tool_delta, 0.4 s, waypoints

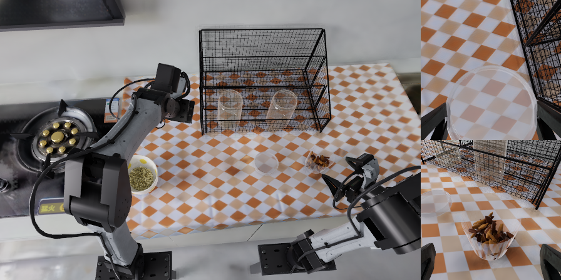R 380 735 296, -51 37 77, 83 -1 56, 97. L -108 702 484, 8 86 50, 98 2 -19, 81. Camera 827, 0 88 47, 100 0 0

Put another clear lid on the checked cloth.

R494515525496499502501 L471480544499512499459
